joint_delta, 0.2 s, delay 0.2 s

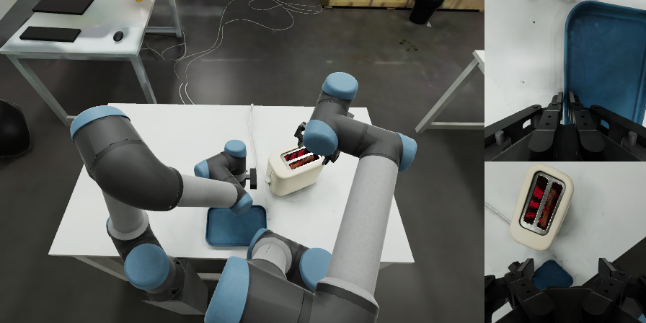R joints -204 -117 115 -89 -89 18, 330 -246 351, 2 0 -100, -67 -75 -1, 85. L joints -232 -76 132 -135 -104 39, 292 1 34, -31 -1 -95, -95 -1 31, 7. Camera -160 -27 1065, 54 1 -84, 2 -100 0

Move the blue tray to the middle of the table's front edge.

L498509504488500501493
